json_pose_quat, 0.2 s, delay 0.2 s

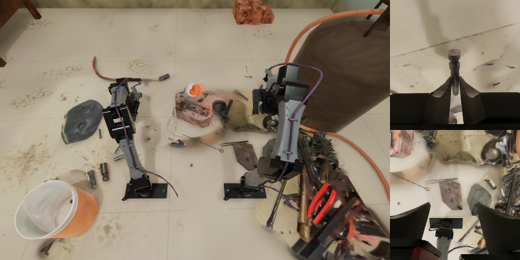R 276 -296 309, 50 0 -86, 2 -100 1, 87. L 411 375 51, 11 -6 -99, -21 -98 3, 14. Camera -193 19 944, 51 -1 -86, 0 -100 2
{"right": {"position": [0.276, -0.296, 0.309], "rotation": [0.001, 0.966, 0.009, 0.260], "gripper": 0.087}, "left": {"position": [0.411, 0.375, 0.051], "rotation": [0.023, 0.992, -0.106, 0.056], "gripper": 0.014}}

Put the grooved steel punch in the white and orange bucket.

{"right": {"position": [0.276, -0.296, 0.310]}, "left": {"position": [0.357, 0.487, 0.138], "rotation": [-0.023, 0.990, 0.055, 0.132], "gripper": 0.000}}
